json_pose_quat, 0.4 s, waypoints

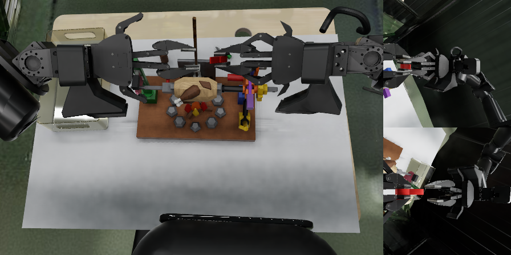R 403 -11 324, 16 95 -26, 85 0 53, 10. L 387 45 354, 10 -98 -17, -86 0 -52, 20. Camera 137 8 821, 29 6 -96, 1 -100 -6
{"right": {"position": [0.403, -0.011, 0.324], "rotation": [0.244, -0.437, -0.663, -0.557], "gripper": 0.010}, "left": {"position": [0.387, 0.045, 0.354], "rotation": [0.286, 0.406, -0.648, 0.578], "gripper": 0.020}}

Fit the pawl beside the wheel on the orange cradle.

{"right": {"position": [0.402, -0.011, 0.324], "gripper": 0.000}, "left": {"position": [0.387, 0.011, 0.349], "rotation": [0.287, 0.406, -0.652, 0.573], "gripper": 0.021}}
